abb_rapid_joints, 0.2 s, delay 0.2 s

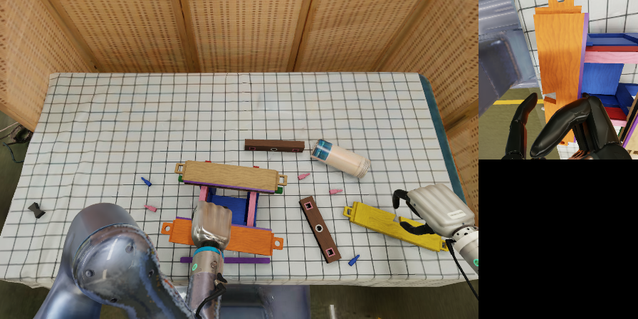R joints 20 -37 3 -102 -93 51 12, 330 -394 202, -9 49 -87, 98 20 1, 30, tips -22 99 110, -40 125 135, -40 85 90, -52 87 72, -66 87 59. L joints -122 -93 -17 -120 -50 93 46, 288 34 167, -17 -14 -98, 98 -14 -15, 66, tips 20 87 123, 39 140 139, 33 85 81, 45 87 64, 61 89 53. Camera 204 -32 850, 37 1 -93, 1 -100 -1
T_ROB_R: MoveAbsJ [19.7,-36.5,2.8,-102.1,-92.9,50.6,11.6], vmax, fine, tool0;
T_ROB_R: g_MoveTo 30.0;
T_ROB_R: Set_thumb [-22.0,98.8,109.8];
T_ROB_R: Set_index [-40.3,124.8,135.2];
T_ROB_R: Set_middle [-40.3,85.2,89.6];
T_ROB_R: Set_ring [-51.6,86.5,72.3];
T_ROB_R: Set_little [-66.0,87.0,59.2];
T_ROB_L: MoveAbsJ [-122.0,-92.7,-16.7,-120.3,-50.5,92.9,45.7], vmax, fine, tool0;
T_ROB_L: g_MoveTo 65.8;
T_ROB_L: Set_thumb [20.0,87.0,122.6];
T_ROB_L: Set_index [38.7,140.5,139.2];
T_ROB_L: Set_middle [33.1,85.0,81.5];
T_ROB_L: Set_ring [44.6,86.8,64.0];
T_ROB_L: Set_little [60.6,88.6,53.3];

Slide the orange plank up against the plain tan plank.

T_ROB_R: g_MoveTo 34.2;
T_ROB_R: Set_thumb [-21.8,99.1,109.1];
T_ROB_R: Set_index [-40.3,124.7,135.2];
T_ROB_L: MoveAbsJ [-120.4,-90.6,-16.1,-121.5,-47.6,90.8,45.7], vmax, fine, tool0;
T_ROB_L: g_MoveTo 85.2;
T_ROB_L: Set_thumb [20.6,85.0,124.6];
T_ROB_L: Set_index [38.2,143.9,139.1];
